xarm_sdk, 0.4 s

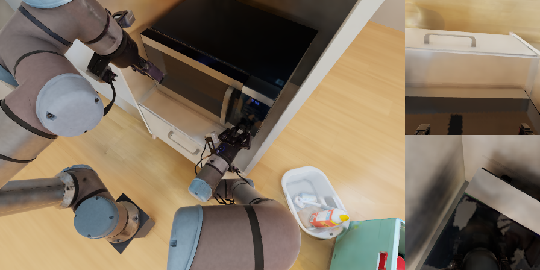R 553 97 461, 100 3 0, -3 88 -47, 39. L 402 385 684, 42 2 -91, -3 100 1, 88. Camera 152 7 1094, 38 28 -88, 59 -81 0
right.set_servo_cartesian([552.6, 96.9, 461.2, -90.0, 61.7, -88.3])
right.set_gripper_position(383)
left.set_servo_cartesian([401.8, 385.2, 684.4, 179.7, 24.9, -178.2])
left.set_gripper_position(850)

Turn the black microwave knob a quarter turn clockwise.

right.set_servo_cartesian([552.6, 97.0, 461.2, -89.9, 61.8, -88.3])
right.set_gripper_position(0)
left.set_servo_cartesian([399.9, 387.4, 685.6, 179.7, 25.1, -178.1])
